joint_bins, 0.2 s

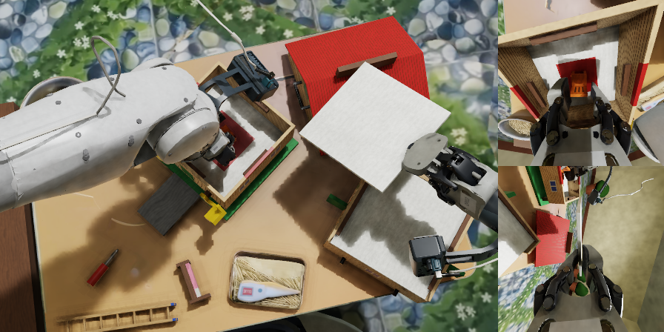R joints -54 11 5 -130 -120 21 3, 345 -229 196, 73 61 -30, 23 20 95, 5. L joints 8 -76 25 -79 -1 3 -45, 435 13 62, 12 -22 -97, -86 -50 1, 37. Camera 164 8 949, 25 -4 -97, -14 -99 0

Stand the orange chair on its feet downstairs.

128 128 128 128 128 128 128 0 116 141 123 108 126 132 125 75
